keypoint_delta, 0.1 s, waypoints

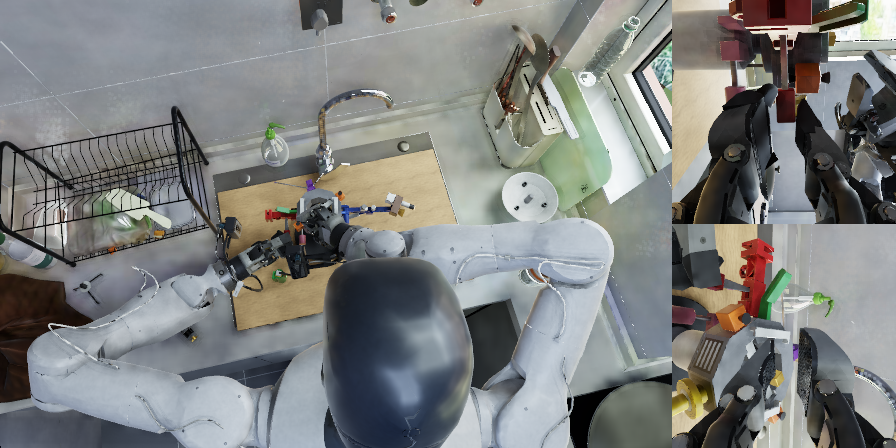R -80 981 351, -68 51 54, -15 -81 57, 15. L -130 1058 323, 84 -1 54, 0 -100 -1, 12. Camera 1243, -1 95 32, 100 1 0

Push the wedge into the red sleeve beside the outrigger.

R500500500501504498500497504 L500500504501512498501489498
